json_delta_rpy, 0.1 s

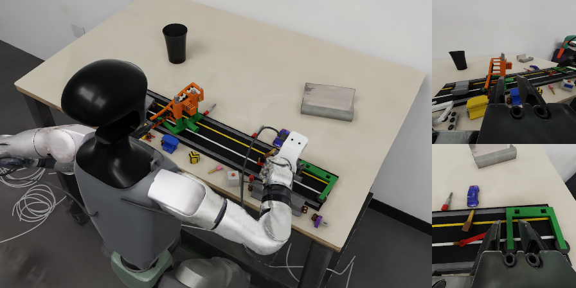R 372 -215 44, 79 -3 -62, -4 -100 0, 29. L 221 156 112, 96 -28 1, -28 -96 1, 21. Camera -354 -464 923, 56 39 -73, 57 -82 0

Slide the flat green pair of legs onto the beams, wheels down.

{"right": {"position": {"x": 1.5, "y": -0.4, "z": -3.2}}}
